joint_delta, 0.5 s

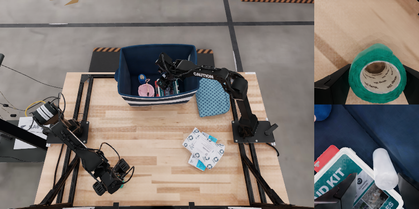R joints -31 124 100 -39 15 4, 313 -41 91, 45 23 -86, 72 -66 20, 45. L joints -45 97 52 -24 0 1, -252 211 33, -26 -24 -94, -70 72 0, 48. Camera -303 13 1024, 42 0 -91, 0 -100 -1

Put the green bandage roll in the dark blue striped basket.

R522401550340495424501 L535406601304491490457
